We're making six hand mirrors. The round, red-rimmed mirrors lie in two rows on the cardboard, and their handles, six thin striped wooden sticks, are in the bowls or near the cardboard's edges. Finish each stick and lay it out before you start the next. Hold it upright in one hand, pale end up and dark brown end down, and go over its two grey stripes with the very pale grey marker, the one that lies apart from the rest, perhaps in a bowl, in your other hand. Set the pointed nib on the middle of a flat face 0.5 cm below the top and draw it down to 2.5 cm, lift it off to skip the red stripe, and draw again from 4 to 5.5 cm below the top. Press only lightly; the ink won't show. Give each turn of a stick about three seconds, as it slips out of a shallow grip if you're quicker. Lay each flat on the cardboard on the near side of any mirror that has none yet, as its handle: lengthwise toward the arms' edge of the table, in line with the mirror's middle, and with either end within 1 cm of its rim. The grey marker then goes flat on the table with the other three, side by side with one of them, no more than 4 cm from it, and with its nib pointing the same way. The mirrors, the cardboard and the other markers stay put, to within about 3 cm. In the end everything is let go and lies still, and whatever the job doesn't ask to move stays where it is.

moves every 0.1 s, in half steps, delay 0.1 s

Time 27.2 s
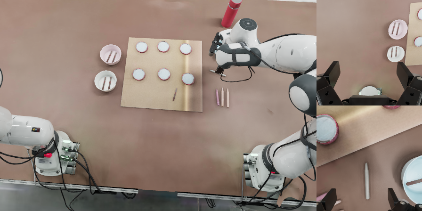C572 R583786397494600502539500592087e616645310 L387690428503600498599497486087e373639312

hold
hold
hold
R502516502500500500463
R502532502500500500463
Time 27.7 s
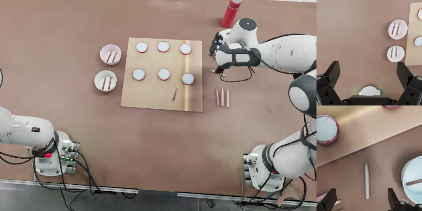C572 R583786397494600503539500592087e615645310 L387690428503600498599497486087e373639312

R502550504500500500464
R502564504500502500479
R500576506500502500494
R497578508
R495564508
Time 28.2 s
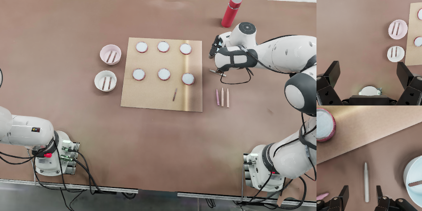C572 R585792397494600503539499592050e613647312 L387690428503600498599497486087e373639312

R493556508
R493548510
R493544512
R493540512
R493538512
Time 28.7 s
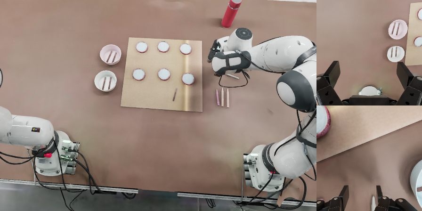C572 R585799396495600504539499592050e610650316 L387690428503600498599497486087e373639312

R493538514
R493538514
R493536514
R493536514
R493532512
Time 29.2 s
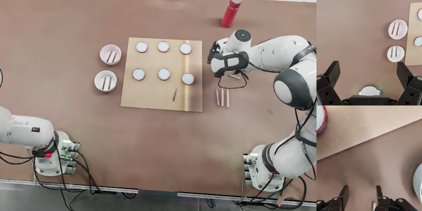C572 R585802396495600504538499592050e609651318 L387690428503600498599497486087e373639312

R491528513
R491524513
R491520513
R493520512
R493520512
